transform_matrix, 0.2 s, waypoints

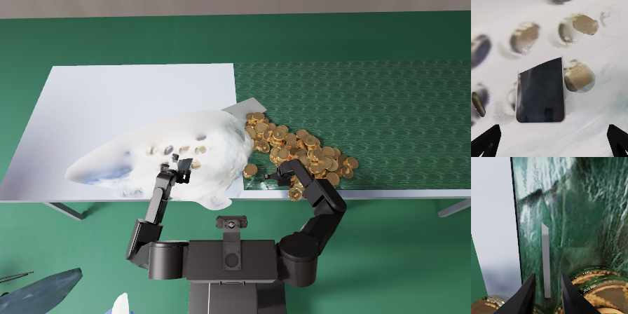R 459 -245 28, 1 3 -100, 100 4 1, 24. L 469 277 168, 64 -18 -75, -26 -97 1, 100. Camera -116 -24 1392, 47 2 -88, 0 -100 -2
right matrix: -0.038 0.999 0.010 0.459 0.999 0.037 0.035 -0.245 0.035 0.012 -0.999 0.028; gripper: 0.024
left matrix: 0.722 -0.258 0.642 0.469 -0.189 -0.966 -0.176 0.277 0.665 0.005 -0.746 0.168; gripper: 0.100

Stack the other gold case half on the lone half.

right matrix: -0.040 0.999 0.001 0.457 0.999 0.040 0.033 -0.241 0.032 0.002 -0.999 0.016
left matrix: 0.724 -0.262 0.638 0.469 -0.196 -0.965 -0.174 0.277 0.661 0.001 -0.751 0.168
